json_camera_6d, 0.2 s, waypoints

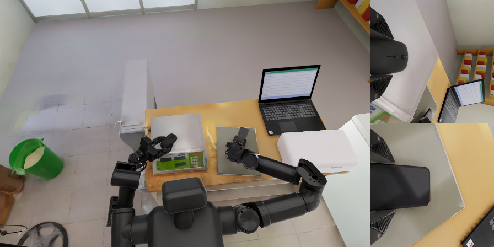R 314 145 1273, 27 3 96, 89 38 -26, 76. L -99 104 1188, 63 -34 70, 73 57 -38, 58. Camera 1207, -3 -53 -85
{"right": {"position": [0.314, 0.145, 1.273], "rotation": [0.372, -0.925, -0.076, 0.888, 0.379, -0.260], "gripper": 0.076}, "left": {"position": [-0.099, 0.104, 1.188], "rotation": [0.268, -0.745, -0.611, 0.728, 0.572, -0.377], "gripper": 0.058}}

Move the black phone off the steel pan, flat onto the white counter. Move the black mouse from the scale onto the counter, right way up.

{"right": {"position": [0.320, 0.129, 1.281], "rotation": [0.353, -0.933, -0.072, 0.899, 0.360, -0.249], "gripper": 0.054}, "left": {"position": [-0.107, 0.120, 1.181], "rotation": [0.278, -0.738, -0.615, 0.709, 0.589, -0.387], "gripper": 0.043}}
